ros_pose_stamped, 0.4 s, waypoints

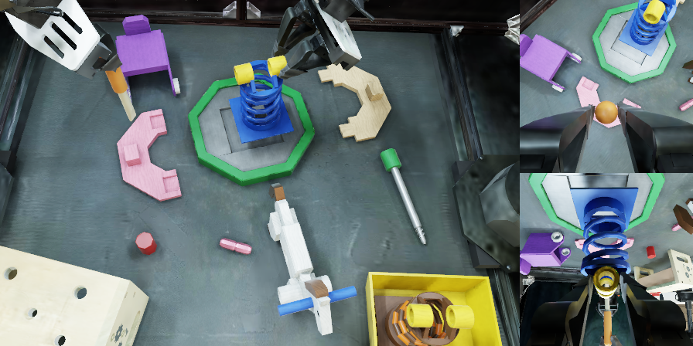R 168 -63 185, -21 64 -74, -96 -28 3, 28. L 100 160 271, 33 -36 -87, -72 -70 2, 19. Camera -261 -11 699, 44 -4 -90, 1 -100 5
right_pose: {position: {x: 0.1680, y: -0.0627, z: 0.1850}, orientation: {x: -0.744, y: 0.562, z: 0.298, w: 0.204}}
right_gripper: {position: 0.0277}
left_pose: {position: {x: 0.1000, y: 0.1598, z: 0.2711}, orientation: {x: 0.891, y: -0.374, z: 0.232, w: 0.106}}
left_gripper: {position: 0.0191}

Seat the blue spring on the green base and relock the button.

right_pose: {position: {x: 0.1701, y: -0.0541, z: 0.1942}, orientation: {x: -0.744, y: 0.556, z: 0.297, w: 0.219}}
right_gripper: {position: 0.0000}
left_pose: {position: {x: 0.0999, y: 0.1598, z: 0.2714}, orientation: {x: 0.892, y: -0.373, z: 0.232, w: 0.107}}
left_gripper: {position: 0.0000}
